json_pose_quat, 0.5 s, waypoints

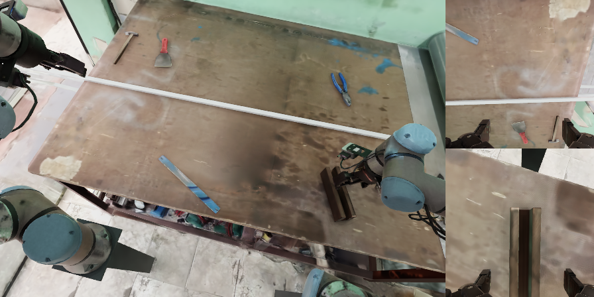R 376 -367 122, 0 -1 -100, -30 95 0, 88. L 374 490 412, 48 2 -88, 0 100 2, 87. Camera -3 21 874, 48 7 -88, 23 -97 5
{"right": {"position": [0.376, -0.367, 0.122], "rotation": [0.001, 0.153, -0.988, 0.002], "gripper": 0.088}, "left": {"position": [0.374, 0.490, 0.412], "rotation": [0.248, 0.003, 0.969, 0.010], "gripper": 0.087}}

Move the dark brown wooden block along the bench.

{"right": {"position": [0.377, -0.366, 0.080], "rotation": [0.002, 0.153, -0.988, 0.002]}}
